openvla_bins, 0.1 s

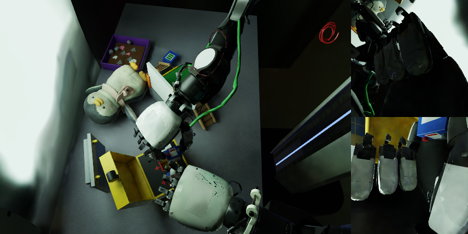R -8 90 584, 31 89 34, 91 -38 14, 39, tips 41 104 70, 45 41 75, 24 75 5, 38 73 -10, 51 70 -25. L 25 136 480, -6 -35 93, -93 -33 -18, 35, tips 34 -99 76, 37 -39 78, 22 -73 12, 37 -72 -1, 51 -71 -14. Camera 678, 0 -46 -89

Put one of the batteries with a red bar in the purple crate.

137 112 124 132 130 129 0 128 128 128 128 128 128 128 128 128 128 128 128 128 128 128 128 128 128 128 128 128 108 128 128 128 128 128 128 128 128 128 128 128 128 128 128 128
